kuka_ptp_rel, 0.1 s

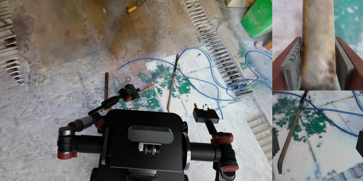R joints 66 -70 -71 -135 28 64 1, 308 -397 328, 77 1 -64, 0 -100 -2, 70. L joints -110 -101 143 -45 -19 37 16, 463 52 31, 26 -42 -87, -86 -52 0, 25. Camera 11 49 1519, 30 1 -95, 6 -100 1

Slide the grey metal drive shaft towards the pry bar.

L: PTP_REL {A1 -0.43, A2 -1.15, A3 0.01, A4 1.67, A5 0.45, A6 -0.56, A7 -0.24}
L: GRIP(0.0)
